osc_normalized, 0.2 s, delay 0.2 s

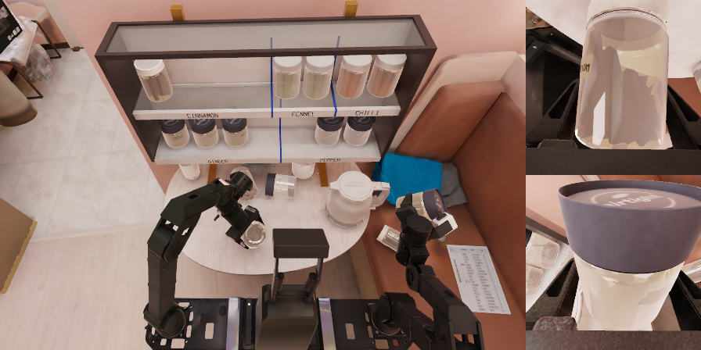R 251 -407 505, 84 -45 -29, -52 -53 -67, 84. L 219 67 408, -21 -43 -88, 79 -61 12, 80. Camera -173 23 1320, 57 1 -82, -1 -100 -3

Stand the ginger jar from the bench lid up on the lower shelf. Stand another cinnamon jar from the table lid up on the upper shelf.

[0.057, 0.101, 0.090, -0.088, -0.030, 0.098, 0.14, 0.030, 0.082, -0.019, 0.080, -0.126, -0.053, 0.20]
